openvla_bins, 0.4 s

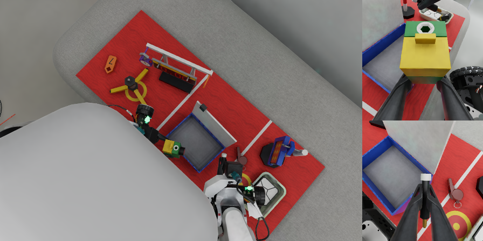R 102 99 666, 1 -67 75, 100 5 3, 7. L -27 72 681, 87 35 34, -26 93 -27, 28. Camera 795, 0 -15 -99

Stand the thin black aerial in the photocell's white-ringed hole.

83 104 77 232 120 100 0 128 128 128 128 128 128 0
